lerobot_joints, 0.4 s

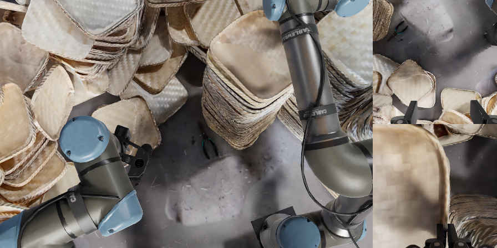R joints -97 -108 -59 -110 95 -28, 568 -439 583, -6 9 -99, 36 -93 -11, 8. L joints -85 -69 -84 -113 88 135, 327 150 670, 3 -4 -100, -77 63 -5, 66. Camera 116 53 1541, 27 -10 -96, -33 -94 0
{"right_j1.pos": -96.9, "right_j2.pos": -107.6, "right_j3.pos": -58.6, "right_j4.pos": -109.6, "right_j5.pos": 94.8, "right_j6.pos": -28.5, "right_grip.pos": 9, "left_j1.pos": -84.6, "left_j2.pos": -69.3, "left_j3.pos": -84.3, "left_j4.pos": -113.0, "left_j5.pos": 88.1, "left_j6.pos": 134.8, "left_grip.pos": 75}

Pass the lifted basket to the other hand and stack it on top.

{"right_j1.pos": -96.7, "right_j2.pos": -106.7, "right_j3.pos": -62.6, "right_j4.pos": -106.4, "right_j5.pos": 94.3, "right_j6.pos": -28.2, "right_grip.pos": 0, "left_j1.pos": -84.6, "left_j2.pos": -69.3, "left_j3.pos": -84.3, "left_j4.pos": -113.0, "left_j5.pos": 88.1, "left_j6.pos": 134.8, "left_grip.pos": 75}
